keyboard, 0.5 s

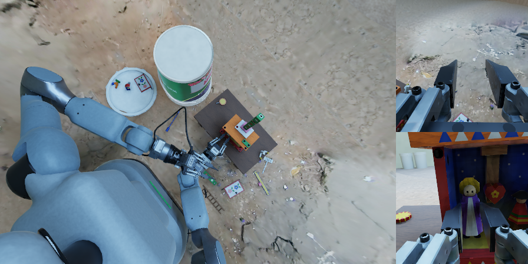R 153 996 134, 69 0 72, 72 0 -69, 20. L 60 760 -46, 90 20 -40, -38 -13 -92, 31. Camera 1205, 0 99 14, 100 0 0

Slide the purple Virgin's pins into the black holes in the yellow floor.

R> a1 x20 L> d13 f33 w44 k10 q10 j5
